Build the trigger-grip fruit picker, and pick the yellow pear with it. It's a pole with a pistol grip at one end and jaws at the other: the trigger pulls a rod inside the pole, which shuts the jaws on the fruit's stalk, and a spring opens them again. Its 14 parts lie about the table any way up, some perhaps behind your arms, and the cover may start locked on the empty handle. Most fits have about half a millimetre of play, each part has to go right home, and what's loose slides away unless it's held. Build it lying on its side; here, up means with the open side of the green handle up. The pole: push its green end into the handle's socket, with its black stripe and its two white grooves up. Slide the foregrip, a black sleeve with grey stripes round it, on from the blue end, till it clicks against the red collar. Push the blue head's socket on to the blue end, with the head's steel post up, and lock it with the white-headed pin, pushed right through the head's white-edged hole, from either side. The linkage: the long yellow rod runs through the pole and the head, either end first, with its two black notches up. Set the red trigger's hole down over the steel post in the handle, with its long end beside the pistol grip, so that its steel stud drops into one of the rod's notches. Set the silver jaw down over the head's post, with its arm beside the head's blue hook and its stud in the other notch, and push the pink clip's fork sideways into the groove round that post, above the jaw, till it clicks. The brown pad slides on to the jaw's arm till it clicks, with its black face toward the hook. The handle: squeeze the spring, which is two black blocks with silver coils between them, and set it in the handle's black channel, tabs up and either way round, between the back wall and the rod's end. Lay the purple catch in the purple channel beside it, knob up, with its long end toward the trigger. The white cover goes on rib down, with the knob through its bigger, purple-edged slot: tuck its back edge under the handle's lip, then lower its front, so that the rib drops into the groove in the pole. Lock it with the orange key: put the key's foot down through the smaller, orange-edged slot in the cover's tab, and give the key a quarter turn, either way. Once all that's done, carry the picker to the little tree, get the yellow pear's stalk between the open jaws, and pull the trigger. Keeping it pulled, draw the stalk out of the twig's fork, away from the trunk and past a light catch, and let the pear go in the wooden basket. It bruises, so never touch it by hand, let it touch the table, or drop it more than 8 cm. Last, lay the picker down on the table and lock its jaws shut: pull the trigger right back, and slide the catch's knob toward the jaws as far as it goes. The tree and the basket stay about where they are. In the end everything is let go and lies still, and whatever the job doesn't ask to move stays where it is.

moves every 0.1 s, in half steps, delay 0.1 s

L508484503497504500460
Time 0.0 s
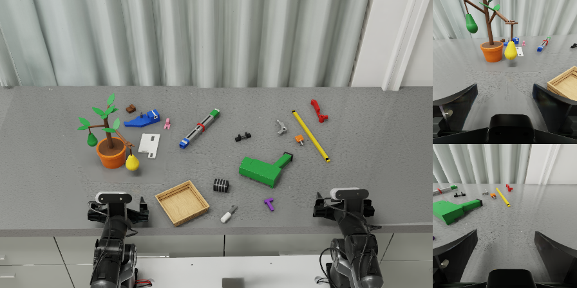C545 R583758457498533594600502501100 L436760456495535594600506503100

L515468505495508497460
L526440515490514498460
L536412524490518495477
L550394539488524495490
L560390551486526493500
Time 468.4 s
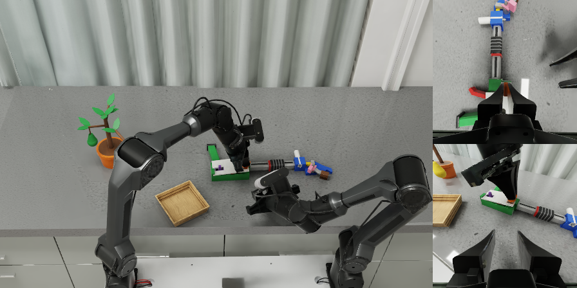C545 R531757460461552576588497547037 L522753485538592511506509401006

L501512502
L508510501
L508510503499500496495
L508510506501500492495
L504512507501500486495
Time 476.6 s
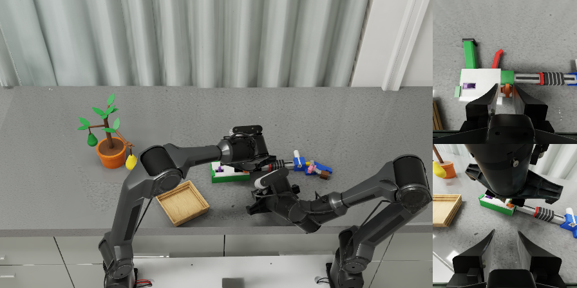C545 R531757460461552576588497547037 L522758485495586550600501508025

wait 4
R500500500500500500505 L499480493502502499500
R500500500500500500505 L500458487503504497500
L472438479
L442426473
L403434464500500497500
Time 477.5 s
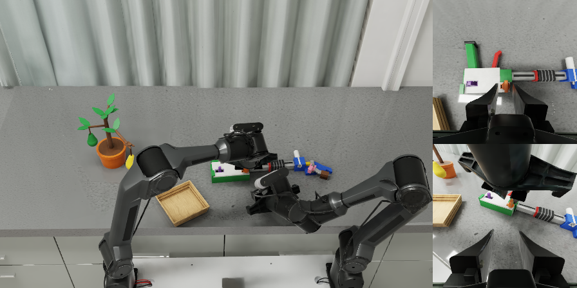C545 R531757460461552576588497547041 L521752483498586551600499506025

L377448458
R497476500504498505500 L360468451
R497452500508496506500 L354482449
R477428501512490511500 L355502445
R456414504512484514500 L358518442
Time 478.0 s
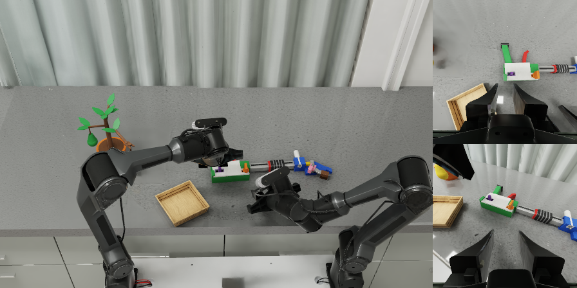C545 R531754460460550577587496549041 L495740473500586552600497505025

R420404505512470516500 L371534445
R395400503513456515500 L385544449
R372400504515442508500 L407548456497502505500
R361406506518432500500 L425550462497502505500
R371430513520428486500 L447548472497502505500
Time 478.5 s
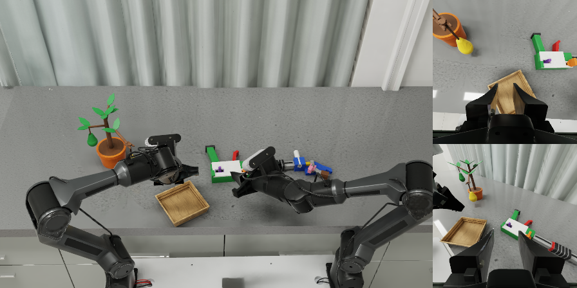C545 R513737463439539569574498567041 L468743460500585552600496506025

R389448519519426476500 L462544480497502505500
R431474530514432461500 L482534492497502505500
R464492541511438454500 L497526500497502505500
R517516557503450442500 L505522503495502507500
R554528569498458436500 L508520506495502507500
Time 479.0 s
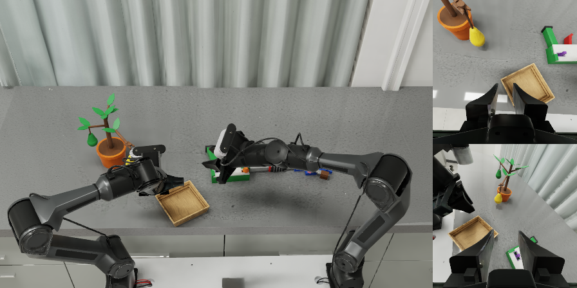C545 R496733471425553539530475592041 L461747456501585553600496506025

R594534572489472435500 L508520506495502507500
R615534570485480436500 L508520506495500507500
R626528558480490443500 L508518503497500505500
R627524546478496447500 L504514502
R614516531478500459500 L501508502
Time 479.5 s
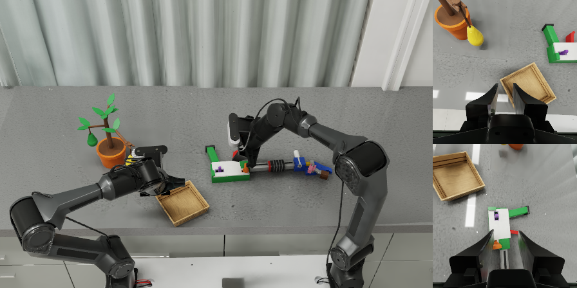C545 R518746488456587521499476597041 L461748456500586552600497505025

R601512519477502464500
R569518504476500476500
R544524493476500484500
R520528483476500494500
R506526479479498500500
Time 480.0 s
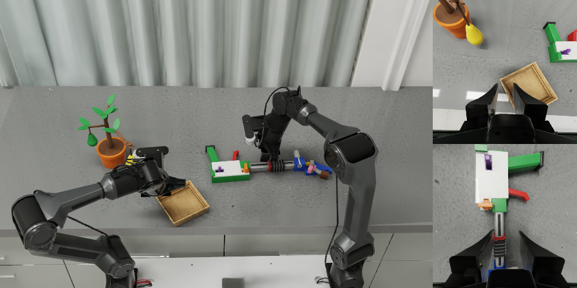C545 R536755494482598509494490599041 L461749457499586551600498506025

R497506479485500505500
R495490478490500506500
R493480477491502508500
R493476477494502508500
R493474477494502508500
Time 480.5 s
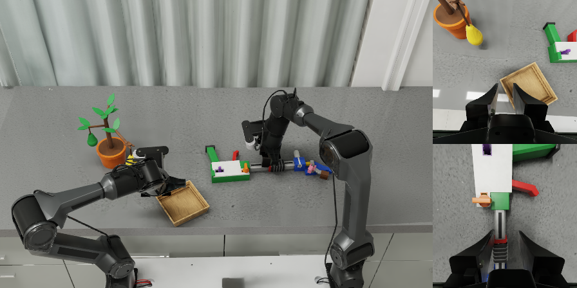C545 R537761494484599504492495600041 L461749457499586552600498506025

R493474477494502508500
R493476480494502508500
R494480487497502508500
R496486493
R497492497
hold
